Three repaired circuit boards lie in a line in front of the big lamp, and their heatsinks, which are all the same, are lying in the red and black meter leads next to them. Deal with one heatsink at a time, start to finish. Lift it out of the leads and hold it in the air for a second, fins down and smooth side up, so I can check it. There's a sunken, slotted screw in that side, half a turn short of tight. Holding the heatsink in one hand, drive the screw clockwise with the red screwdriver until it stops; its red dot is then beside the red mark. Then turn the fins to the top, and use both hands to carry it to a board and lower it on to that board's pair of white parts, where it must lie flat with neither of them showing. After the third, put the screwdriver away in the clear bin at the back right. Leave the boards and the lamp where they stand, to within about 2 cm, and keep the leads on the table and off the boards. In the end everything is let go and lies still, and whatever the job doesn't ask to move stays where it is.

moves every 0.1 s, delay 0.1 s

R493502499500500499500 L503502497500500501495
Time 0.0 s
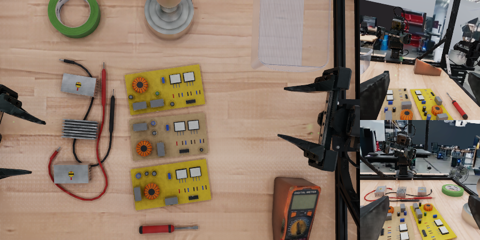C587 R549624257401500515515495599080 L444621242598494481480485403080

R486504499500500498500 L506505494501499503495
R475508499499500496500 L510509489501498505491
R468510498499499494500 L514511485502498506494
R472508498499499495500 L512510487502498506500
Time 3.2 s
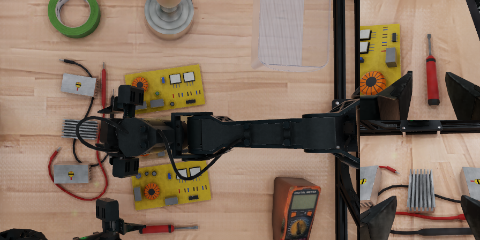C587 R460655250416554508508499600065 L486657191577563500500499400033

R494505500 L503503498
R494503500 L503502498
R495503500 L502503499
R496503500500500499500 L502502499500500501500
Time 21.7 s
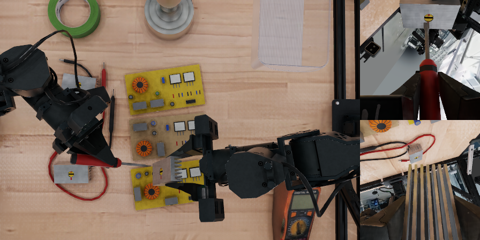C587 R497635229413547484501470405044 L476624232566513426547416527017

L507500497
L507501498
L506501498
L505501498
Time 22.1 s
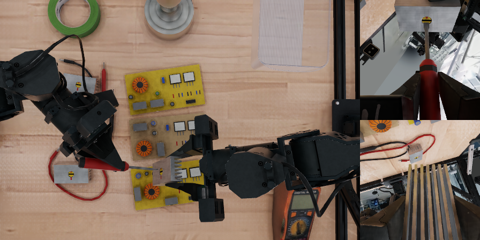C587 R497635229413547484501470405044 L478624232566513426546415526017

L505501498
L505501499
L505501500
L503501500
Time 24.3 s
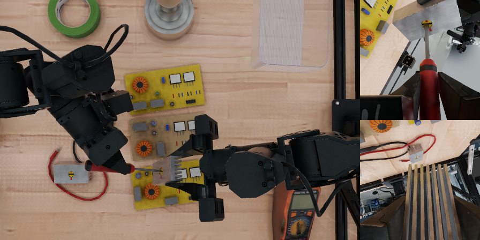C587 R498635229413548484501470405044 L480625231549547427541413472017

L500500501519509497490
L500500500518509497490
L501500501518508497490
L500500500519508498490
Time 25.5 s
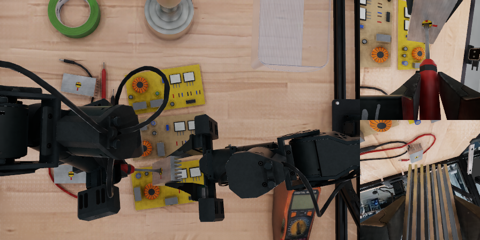C587 R497634229413547484501470405044 L479626231534587464509459409017

L500500501519508497490
L500499501519509497490
L500499501518509497490
L501498501518509497490
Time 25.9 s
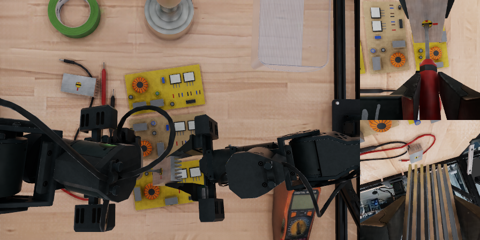C587 R497634229413547484501470405044 L479626231534592483495483401017

L500499501518509497490
L500499501519509498490
L500499500519509498490
L500499500518509497490
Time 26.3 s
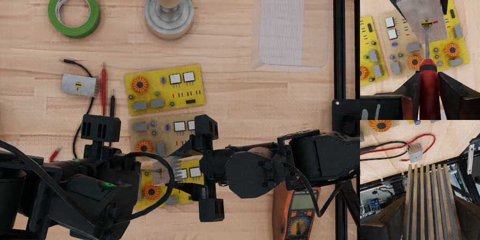C587 R497634229413547484501470405044 L479626231536593502482510402017

L501499500518509497490
L501499501518509497490
L500500500518509498490
L500499500518509498490
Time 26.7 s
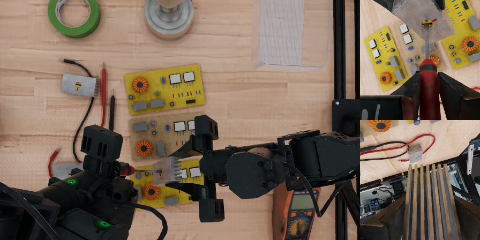C587 R498634229413547484501470405044 L479626231541589520471534411017

L501499500519509497490
L500499500519509497490
L500499500519509497490
L500499501518509498490
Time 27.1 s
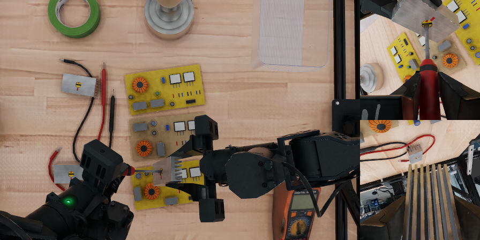C587 R498635229414548484501470405044 L479626232548580537462557427017

L500500501518509498490
L500499500518509498490
L500499500519509498490
L501499500518509497490
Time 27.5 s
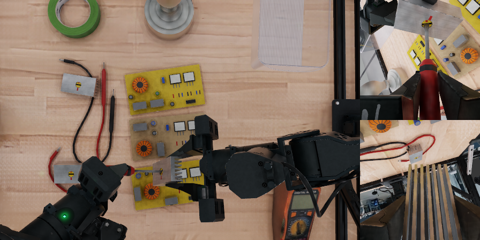C587 R498635229414548484501470405044 L480626232556567549456574449017

L500499500518509497490
L500499500518509498490
L500499500519509498490
L500499500519509497490
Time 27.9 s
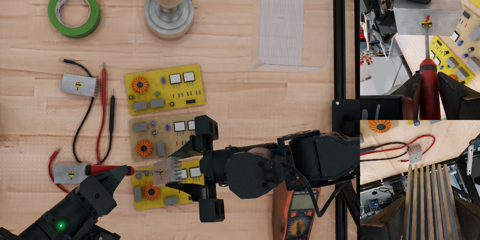C587 R498635229414548484501470405044 L480626232565552556454585476017

L500500500516507498490
L500500500512506499490
L500499500506503499490
hold
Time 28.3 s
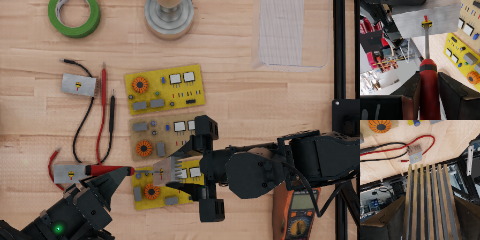C587 R498635229414548484501470405044 L480626232571540558454589495017

hold
hold
hold
L500499500497499501490
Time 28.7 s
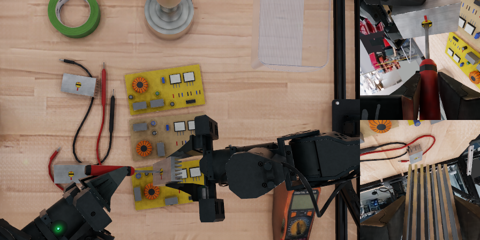C587 R498635229414548484501470405044 L480626232571540558455589495017

L499499499494498501490
L493496500489495501490
L486494501486493502490
L483496493484494501490
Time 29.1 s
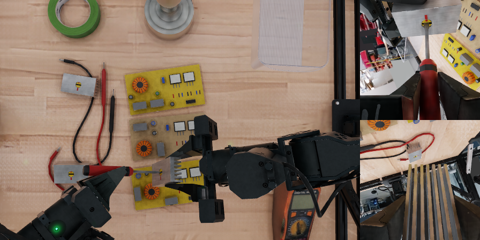C587 R497634229413547484502470405044 L477625232566549557453586481017

L484500486483496501490
L491508475483498500490
L496513469483499500490
L499512472486500499490
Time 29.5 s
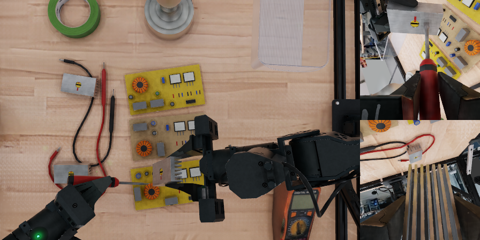C587 R497634229413547484501470405044 L473627224564561547454579460017

R499499500489506498490 L499513471486500499490
R500500500478511496490 L499514469485500499490
R500500500476512496490 L499513470486501499490
R500501500473513494490 L499514471486500499490
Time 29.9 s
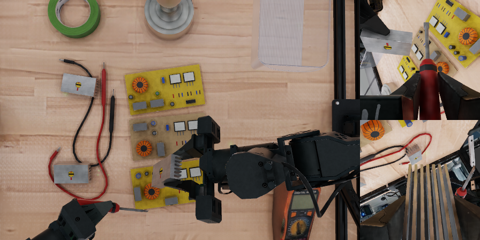C587 R497634229413547484488449415044 L472632212565568534455570445017

R499500501467516494490 L499516468485500499490
R499499500469515495490 L499513472487500500490
R500501500466517493490 L497518478485501499490
R500501500459520492490 L495525481481501499490
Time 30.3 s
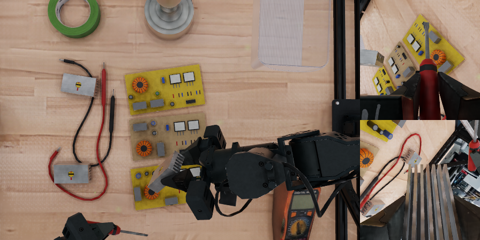C587 R497634229413547484467422446044 L471639201565573521455560433017

R500500500452523491490 L493531484479500499490
R500500500452523491490 L493531489479500499490
R500501500453523491490 L492533491479501499490
R500501500453523491490 L492532492479501499490
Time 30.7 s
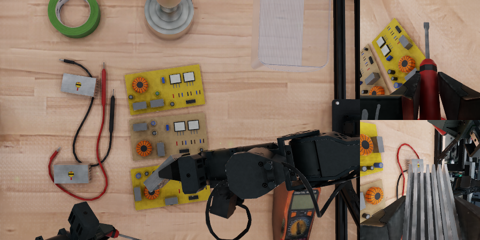C587 R497634229413548484450416519044 L468652196566575499456538419017

R500500500453523491490 L492532492479500499490
R500501500453523490490 L493531492479500499490
R500499501457521492490 L494531493480501499490
R500500500462519493490 L495531494481501499490
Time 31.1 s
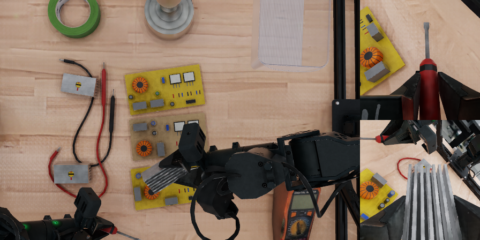C587 R497634229414548484460454579044 L465665193567571478456514411017

R500501500479511496490 L498526496485500499490
R499501500493504498490 L499522498489500499490
R498502500499501499490 L500513500495500500490
R498502500498502499490 L499507500
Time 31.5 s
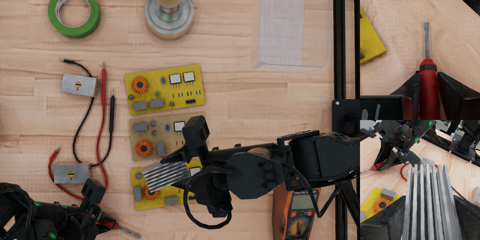C587 R497635229414548485467471590044 L465673192568565467456500410017

R497502499497503499490 L500501499499500500514
R497502499496503499490 L500501500499500500514
R496503498495503498490 L501500500500500500512
R495503498495504498490
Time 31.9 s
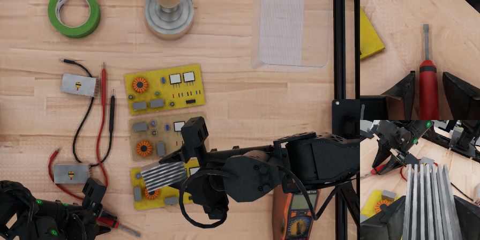C587 R496636229414549486471476593044 L465674192568566467456500410029

R495503499495505498490 L499493500
R495504498494505497490 L499488501
R495505497494505497490 L499477506500497500508
R495505498494505497490 L500470511500495500508
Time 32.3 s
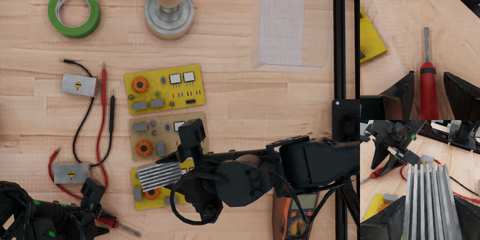C587 R494637228415551488477484596044 L464669193568566467457500410032

R495504499495505498490 L503468518500492500512
R495503498495504498490 L505470522500490500508
R497503499496503498490 L505476521500490501505
R497503499496503498490 L505476521500489501508
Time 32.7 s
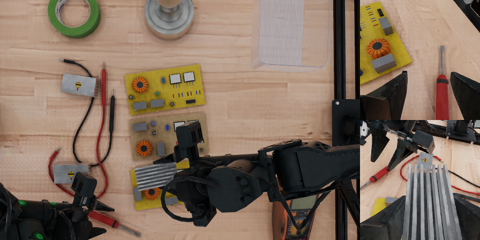C587 R493639227416553490483491598044 L466658201571566477469500405044

R497504499497503498490 L505475524500488501507
R497501498497503499490 L505476523500489501500
R497503499497503499490 L505476523500489501508
R497502499497502499490 L506475524500488501508
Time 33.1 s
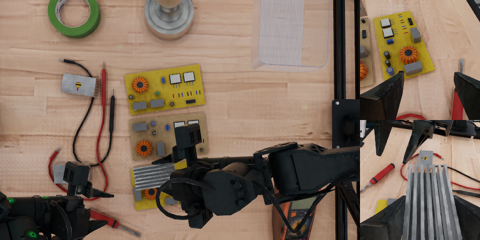C587 R492640227416554491487495599044 L468648210573567488484500401053

R498502500497502499490 L506475523500489500505
R498500499 L504479520500491500505
R499501499499501499490 L503483516500492500500
R498501500 L503486513500493501500
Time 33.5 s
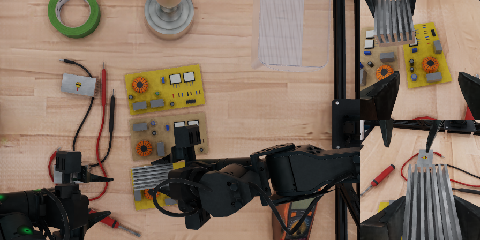C587 R491640227417555492489498599044 L471640218574567498498500400061

R499501500499501499490 L503489511500495501500
L502491509500496500500
R499501499 L501492506
L500494505500498500500
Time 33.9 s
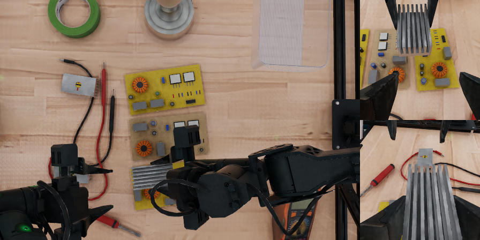C587 R491641227417556492490499599044 L471636221574568503504500400062

R499500500499501500490 L501496504500498501500
L501496504
L501496503500498500500
L501496504
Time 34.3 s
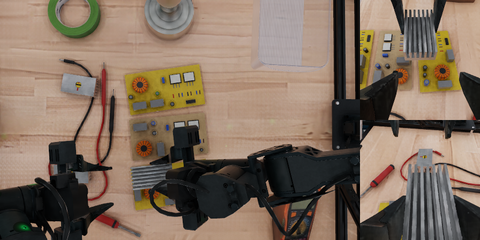C587 R491641227417556492490499600044 L472634223573568504506500400062

L501496504500498500500
L500497502
L500498501
L500499500
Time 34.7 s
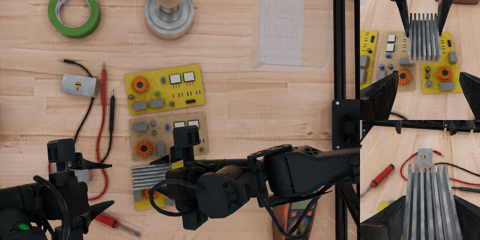C587 R491641227417556492490499600044 L472633224573568506508500400062

hold
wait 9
L506504501
L512509503501499499500
L521515503501499498500
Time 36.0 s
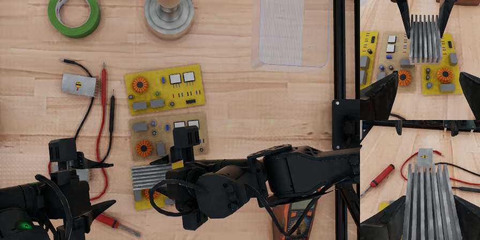C587 R491641227417556492490499600044 L475634224574567506509500400062

L527518503502500497500
L526517504
L521513502
L513508501
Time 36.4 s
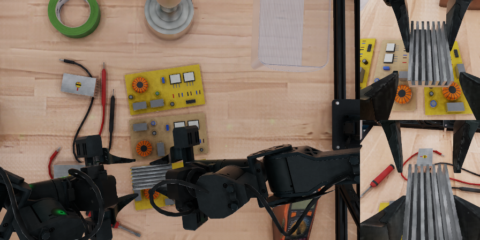C587 R491641227417556492490499600044 L484641226575565508509501400062

L507505500
L503501500501500500460
L502500500501500500460
L501500500500500500460
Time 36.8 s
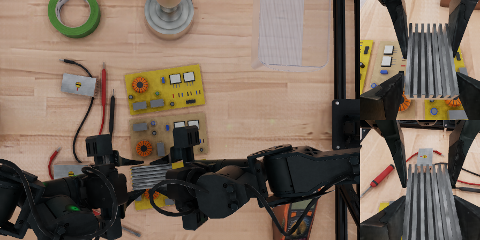C587 R491641227417556493490499600044 L486642226575565508509502400044

L500500499500500500460
L500500500500500500460
L500500499500500500460
R503504504 L503504503
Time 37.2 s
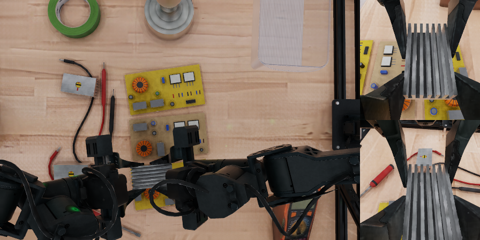C587 R491641227417556493490499600044 L486642226575565508509501400044

R505506507 L506506507
R511513515499500501490 L512513516
R515517521 L516518522500500501490
R518521524 L518521524
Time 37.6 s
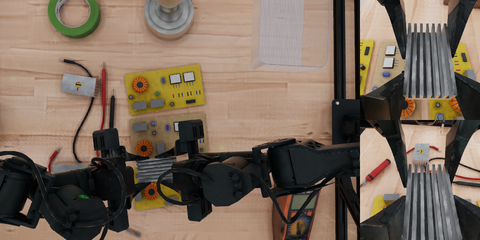C587 R495646232417555492490500600044 L490647231575566508509501400044

R517520524499501501490 L519519525499500501490
R513515518 L514514518
R513515518500500502490 L514515518
R515517521 L517517521
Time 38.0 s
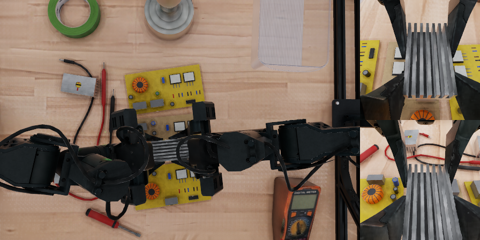C587 R501653240416554492491501600044 L497654239574567507509500400044

R513515519 L514515519
R512515517 L513515517500501501490
R512515516499500501490 L514515518
R511514516 L512514517
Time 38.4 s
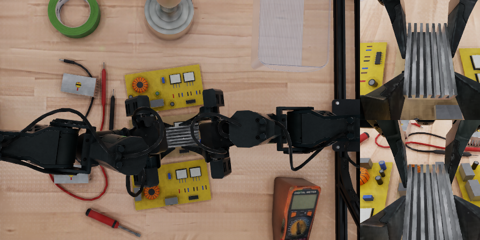C587 R507660248416554492491501600044 L502661247573568506509500400044

R507513510 L509513511500500500490
R505512508 L506514508
R503511507 L505513507
R502507504 L503508504
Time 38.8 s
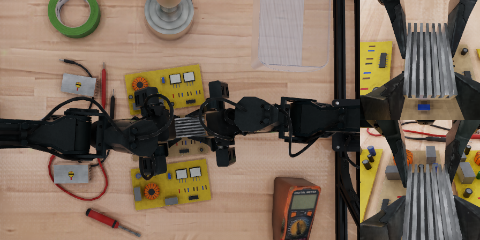C587 R510665251416554492491501600044 L505666250573568506509499400044

R500506502 L501507502
R499505500 L501507501500499501490
R499505501 L500508501
R499504500 L501505501
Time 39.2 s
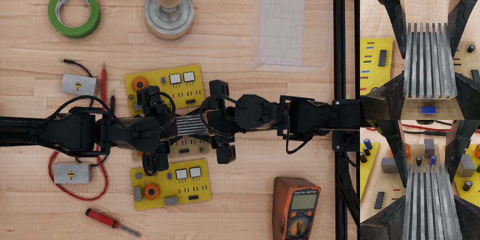C587 R510668251416554491491501600044 L505669250572569506509499400044

R499504500 L500506501
R499502500 L500504501
R498501500 L500504501
R499502500 L501504501
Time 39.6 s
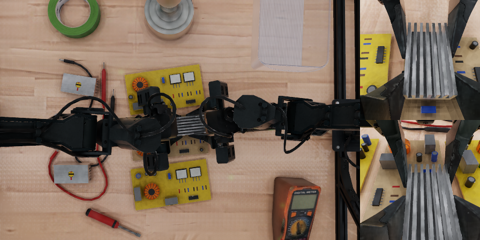C587 R510669251416554491491501600044 L505670250572569506509499400044

R499502500 L500504500
hold
hold
hold
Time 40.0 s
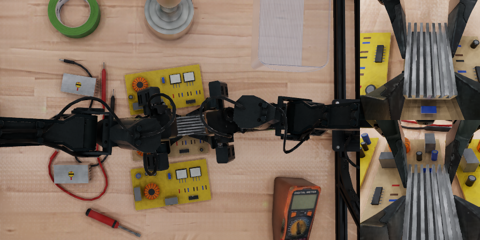C587 R510670251416553492491501600044 L505671250573568506509499400044

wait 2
R498499500
hold
R498499500 L500502501
R498499500500500501515 L500502501500500500515
R498498501500500502515 L500501500500500500515
R499499500500500501513 L500501501500500500513
